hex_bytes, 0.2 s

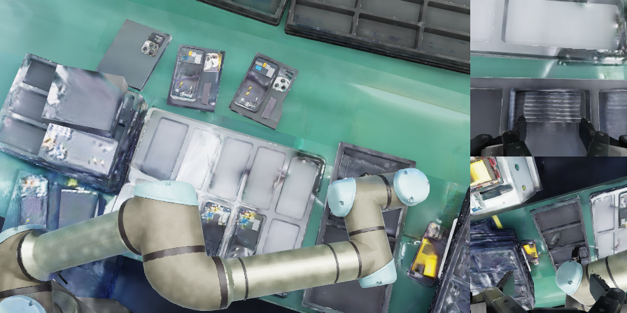R 249 961 -79, 27 88 38, -83 1 56, 88. L 295 1362 247, -21 98 6, 26 0 97, 64. Camera 1383, 0 96 27, 100 0 0

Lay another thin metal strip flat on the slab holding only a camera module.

8008008008008008000007FD7FB7F180080080057E
